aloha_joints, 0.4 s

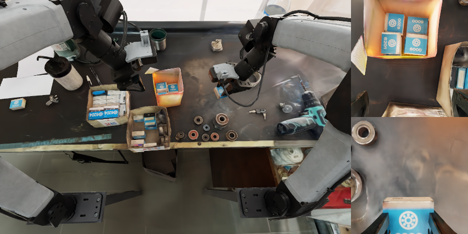R joints 8 118 91 -65 -24 -97, 365 -188 77, -10 40 -91, 97 25 0, 37. L joints -22 110 95 -60 20 53, 367 99 152, 9 -41 -91, -98 -22 0, 83. Camera 52 -2 548, 41 -3 -91, -2 -100 2
[-0.384, 1.914, 1.654, -1.056, 0.353, 0.922, 0.84, 0.146, 2.061, 1.582, -1.137, -0.417, -1.693, 0.37]

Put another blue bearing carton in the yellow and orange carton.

[-0.256, 1.797, 1.493, -1.015, 0.350, 0.917, 0.73, 0.265, 2.045, 1.723, -1.210, -0.425, -1.488, 0.34]
